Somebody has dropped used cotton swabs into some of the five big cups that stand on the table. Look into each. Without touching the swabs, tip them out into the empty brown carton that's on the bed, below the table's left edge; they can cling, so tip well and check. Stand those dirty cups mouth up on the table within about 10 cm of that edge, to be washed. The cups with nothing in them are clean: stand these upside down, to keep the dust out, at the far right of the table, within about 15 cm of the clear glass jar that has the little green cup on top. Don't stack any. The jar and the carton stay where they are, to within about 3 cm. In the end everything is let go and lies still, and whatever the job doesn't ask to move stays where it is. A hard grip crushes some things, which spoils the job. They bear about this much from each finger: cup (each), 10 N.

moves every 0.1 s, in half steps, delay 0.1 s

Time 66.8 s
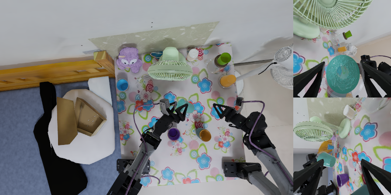C584 R571718255434545560552585494084 L529719258567523570547413483080

R447438461510514562500 L513470480482490445500
R467444477513512549500 L506478487487492457500
R477444482513514545500 L504482490488492462500
R482448485512514540500 L499490492489492468500
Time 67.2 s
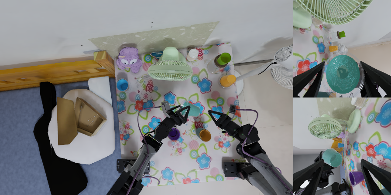C584 R563715248427528562530595493084 L533714255570512570526404491080

R479456478510512538500 L500496490489492470500
R483462479509510534500 L502502490490492474500
R496468489508510526500 L499508494493494483500
R500474490507508521500 L496512497492494487500
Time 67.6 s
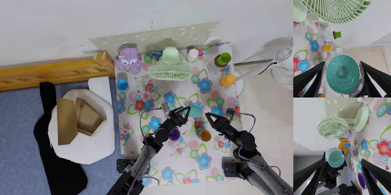C584 R559711245426516565516599494084 L534711253569505572512401495080

R498480489505508519500 L494518497492494489500
R495486483505506519500 L497520495490494488500
R493490483503506519500 L499522494490496488500
R494492485503506519500 L499522494490496488500
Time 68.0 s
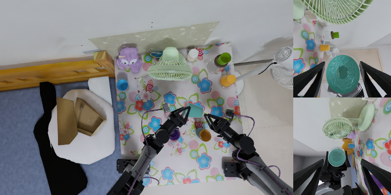C584 R557709243427509567508600495084 L535709253568501573505400497080

R498492488503506517500 L497524495491496491500
R502492490504506513500 L496526497493496495500
R507494493503504509500 L494526497494496497500
R507496495503504507500 L494528497
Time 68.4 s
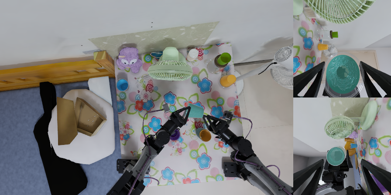C584 R556708242427505569503600495084 L535708253568499574500400499080

R505500493 L496528497
R505500493 L496528497
R503502494 L496524497
L496512499
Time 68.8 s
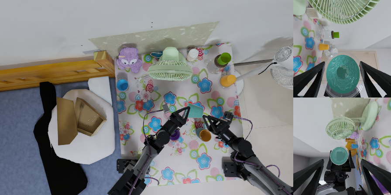C584 R557708242428504570501600496084 L535711253567501574500400501080

hold
hold
hold
hold
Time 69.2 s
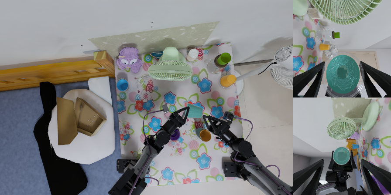C584 R557707242428502570500600497084 L535711252567500575499400501080

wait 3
R485500508
R469500517
R457494526
R458478532
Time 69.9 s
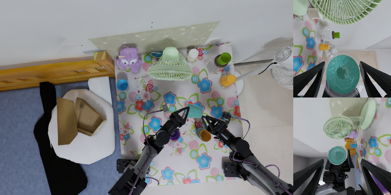C584 R554711242428506569502600494084 L535711252567500575499400501080

R467468531507502505500
R476470525507502505500
R478472521505502505500
R481474517505502505500
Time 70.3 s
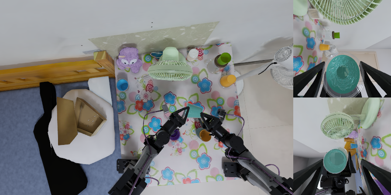C584 R549711245428506569502600494084 L535711252567500575499400501080

R481474519506502503500
R481476519506502503500
R481476519506502503500
R483480518
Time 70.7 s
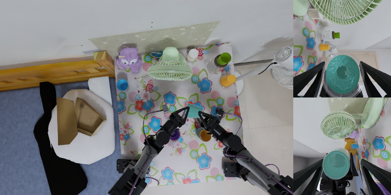C584 R547710247428505569502600494084 L535711252567500575499400501080

R488480514
R492480511
R494478509
R494478509
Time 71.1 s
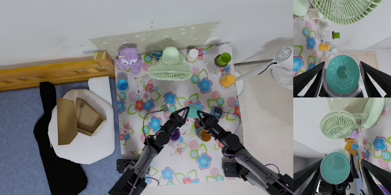C584 R545710248428505569502600494084 L535711252567500575499400501080

R494478509
R494478509
R497484508
R497492504
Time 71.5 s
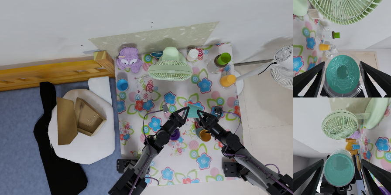C584 R545708248428503569501600496084 L535711252567500575499400501080

hold
hold
hold
hold
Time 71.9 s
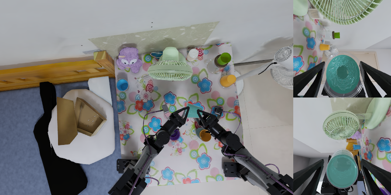C584 R545707249428503570500600496084 L535712252567501575500400501080

hold
R500502500500500500478
R500500500500500500478
R500500500500500500488
hold
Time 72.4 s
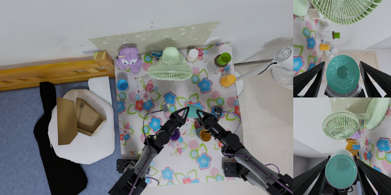C584 R545708249428503570501600496064 L535712252566501575500400501080

hold
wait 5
L500500500502500500509
L500500500500500502509
L500500500500500500506
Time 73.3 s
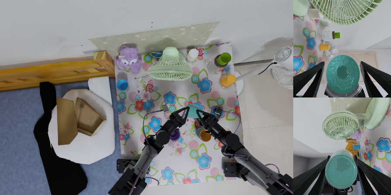C584 R545708249428503570501600496064 L535712252566501575500400501086

hold
hold
hold
R529498507 L481498477
R559500513500498498500 L461496455
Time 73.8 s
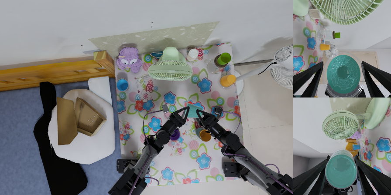C584 R545708249428503570501600496064 L535712252566501575500400502089

R561500512 L459492455
R548510516501494484500 L458484449509502507500
R520528515497486469500 L460490445512504516500
R506538513493486467500 L463500450509506518500
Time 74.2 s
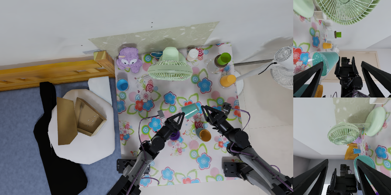C584 R554705254430502572502600499063 L528713244567502575502400501089

R504536525492486460500 L476510458512508528500
R502542529491486452500 L489522466514508539500
R504546537490484446500 L492532462517508547500
R506556539489486442500 L492534460518510551500
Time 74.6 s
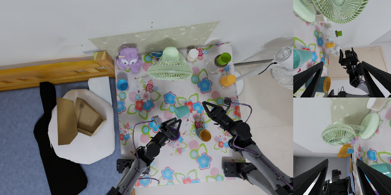C584 R554706260429514569520598501063 L523713238568506573515401494089

R508574538485486439500 L492534460518510553500
R509590534482486436500 L490536462518508555500
R513590532482486436500 L488540460517508557500
R515584533482486436500 L484546461517506557500
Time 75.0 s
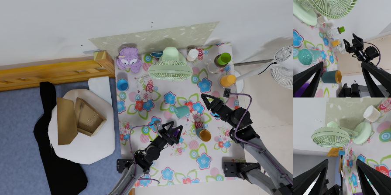C584 R553708269432532566545589503063 L523716232570514570536409482089

R517578535484486437500 L481548465517504559500
R521576536484488437500 L479548466519504560500
R525578534484490437500 L479546466519504560500
R529580533484492437500 L477542468519504558500
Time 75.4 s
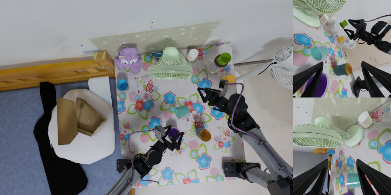C584 R552711276437547562564577506063 L522720226569524568555421473089

R529580531484492437500 L475542468519502558500
R529578531484492437500 L472540469521502558500
R529574531484492437500 L472538471521500558500
R531572531484492437500 L470536473521500558500
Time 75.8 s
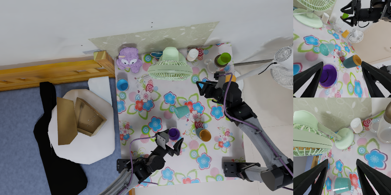C584 R553717286452565560584554509063 L520725218565536567572443460089

R532572529482492434500 L470532475521498556500
R528572525482492434500 L469526477524498554500
R529574521482492434500 L469520479526498553500
R531574519482492434500 L471514481526498553500
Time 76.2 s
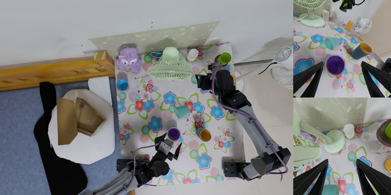C584 R554721296469575559595529513063 L518732212558547567582469451089

R533592509481494444500 L472506487523496544500
R533604499481496456500 L475498494521494536500
R530608487481498467500 L478494500518492527500
R523596485483500477500 L483488505514492516500
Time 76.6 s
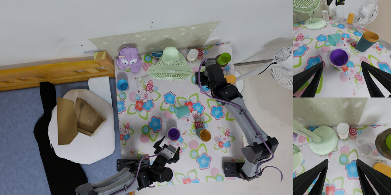C584 R556729301485581557598507516063 L516735207550552570584492446089

R517584484486500486500 L488484510509492507500
R513578484487502490500 L492478511508492501500
R510576485489502492500 L496478510506492499500
R510572487489502494500 L499478508504494499500
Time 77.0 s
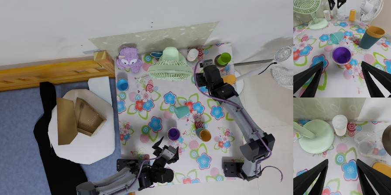C584 R557735301489583555599502516063 L514736207546553571584499446089

R508566487491502494500 L498478510504494499500
R508564487491502494500 L501482506502496498500
R508564485489502494500 L497492504
R508564485489502494500
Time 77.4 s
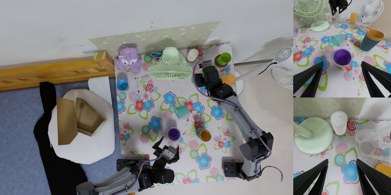C584 R557739301490583555599502516063 L514733208545551573585500448089

R509564483489502494500
R509560481489502494500
R509554481487502494500
R509550483488502496500
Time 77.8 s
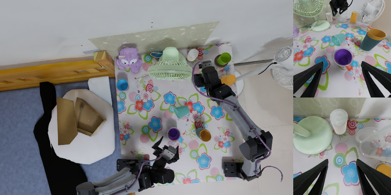C584 R557741301490582556599501516063 L514733208544552573585501448089

R509548483488502496500
R509548483488502496500
R509544483488502496500
R508530489490502496500
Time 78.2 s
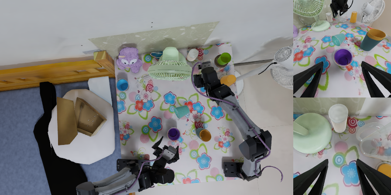C584 R557743300490583555599501516063 L514733208544552573585501448089

R505512493
R503500494
R503496496
R502494498
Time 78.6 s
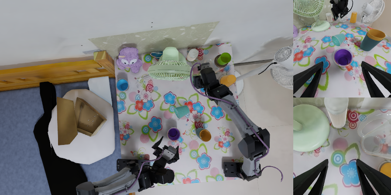C584 R558747299492585551599500516063 L514733208544552573585500448089

R502494500
R500492502
R500492502
R499492504
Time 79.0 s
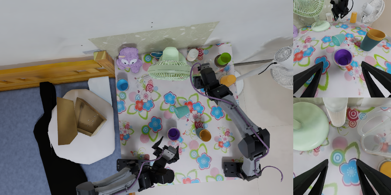C584 R558748298492586550599500516063 L514733208544552573585500448089

R499492506
R499490506
R499490506
R499492504
R500496502
hold
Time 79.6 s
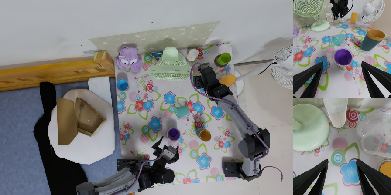C584 R558747299492586551599500516063 L514733208544552573585500448089

hold
R501468484500500500521
R499440467500502502521
R496436451491512507512
R489434442484520514500
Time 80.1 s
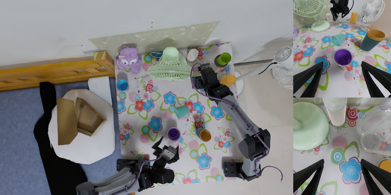C584 R558746297493587549599500515083 L514733208544552573585500448089

R487456439473528516500
R485478441467534519500
R487492439462536520500
R486510433458536520500
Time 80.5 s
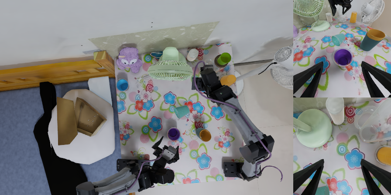C584 R556737292492590543600509501084 L514733208544552573585500448089

R485524429454536519500
R483534428450536520500
R483536428450536520500
R483534428450536520500
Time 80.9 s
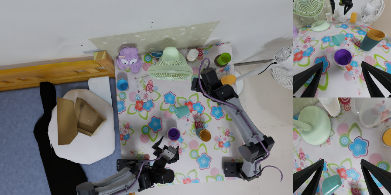C584 R555735286489594532597517483084 L514733208544552573585500448089

R483530430450536518500
R482526432452536519500
R482526432452536521500
R485526431452536521500
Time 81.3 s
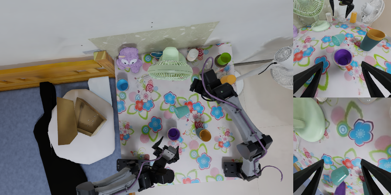C584 R553736279483597515589522460084 L514733208544552573585500448089

R484524433452536521500
R483524430450536520500
R485524429450536520500
R487522429448538520500
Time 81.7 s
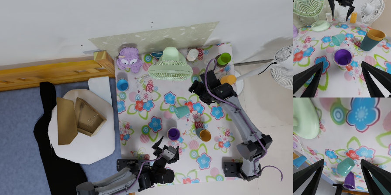C584 R550737274475597505580524444084 L514733208544552573585500448089

R489516429450538520500
R486504433454538521500
R486494437456538523500
R481480444462538524500
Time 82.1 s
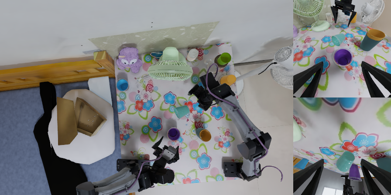C584 R548743264466593486564512425084 L514733208544552573585500448089

R484472461474528522500
R483472465476524521500
R485476467479522519500
R489482466479520517500
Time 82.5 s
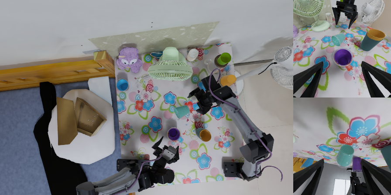C584 R547743259456588480552507415084 L514733208544552573585500448089

R491482468479518515500
R490480472481518515500
R490480472481518515500
R493482468481518515500
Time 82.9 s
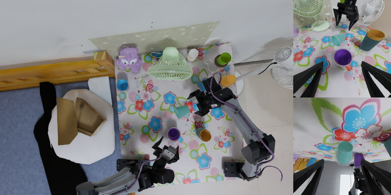C584 R546743256450584477544501410084 L514733208545552573585500448089

R494480475486512512500
R495480481490508511500
R496480485493504509500
R499480484495502507500
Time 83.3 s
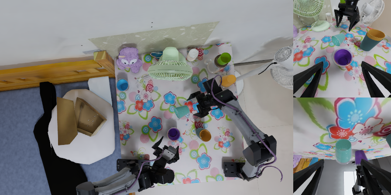C584 R545743255446581476538498408084 L514733208545552573585500448089

R501482482495502507500
R503482482495500505500
R502484486495500505500
R501490492
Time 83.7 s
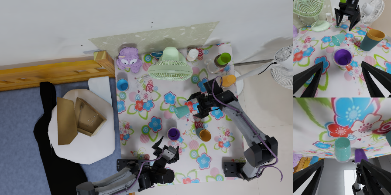C584 R545742254444580476537498407084 L514733208545552573585500448089

R501498492
R501502492
R501502494
R503502496
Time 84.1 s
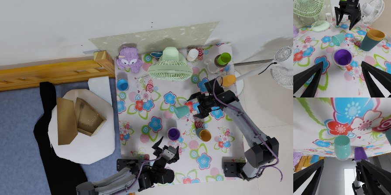C584 R545741253443578475537498407084 L514733208545552573585500448089

R500502498
R500502498
hold
hold
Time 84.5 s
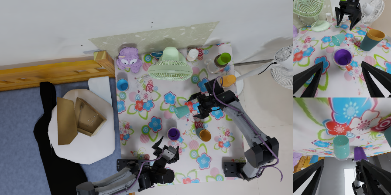C584 R545741253444578475537497407084 L514733208545552573585500448089

R488530498
R479552495500498498500
R478554499
R471558502502498500500
R471564502
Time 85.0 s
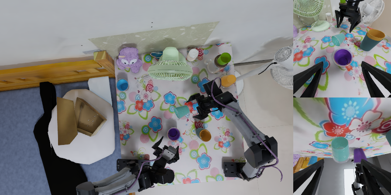C584 R543743251443578475538497408084 L514733208545552573585500448089

R474570500
R476568498
R482556501
R484548501
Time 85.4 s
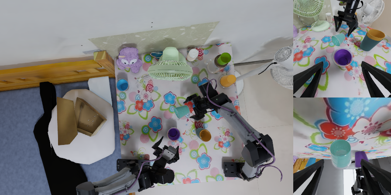C584 R540749251443578474539498408084 L514733208545552573585500448089

R484546501
R484548499
R485550496
R485552496
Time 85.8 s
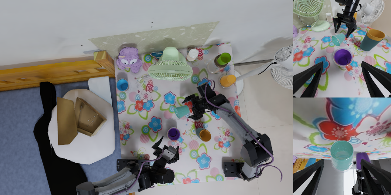C584 R538751251443578475539499408084 L514733208545552573585500448089

R486550496
R490544498
R492540499
R496536501
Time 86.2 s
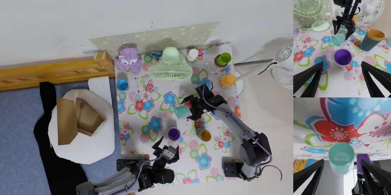C584 R537753250443578475539499408084 L514733208545552573585500448089

R496536499
R496536499
R496536499
R498530498
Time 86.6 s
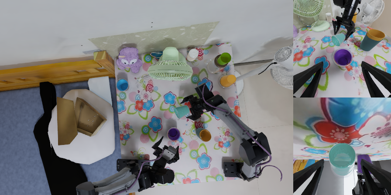C584 R537753250443578475538499408084 L514733208545552573585500448089

R498516500
R500504502
hold
hold
